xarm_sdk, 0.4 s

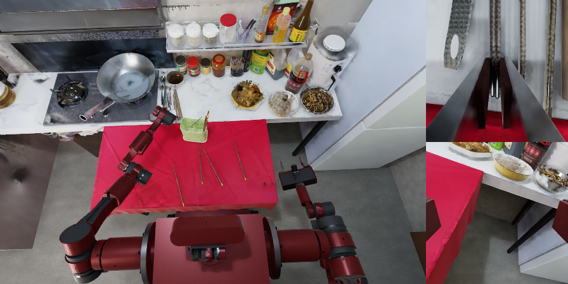R 386 -423 131, 92 0 -40, 13 -95 28, 92. L 749 256 13, 39 2 -92, 14 -99 4, 8. Camera 18 -21 1273, 40 0 -92, -4 -100 -2
right.set_servo_cartesian([386.5, -422.8, 131.2, 144.6, -61.0, 39.4])
right.set_gripper_position(847)
left.set_servo_cartesian([749.3, 255.6, 12.6, 177.5, -22.6, 8.8])
left.set_gripper_position(74)

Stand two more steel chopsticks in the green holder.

right.set_servo_cartesian([386.4, -422.7, 131.2, 144.4, -61.0, 39.5])
right.set_gripper_position(846)
left.set_servo_cartesian([742.3, 235.1, 45.3, 177.6, -22.7, 8.6])
left.set_gripper_position(0)
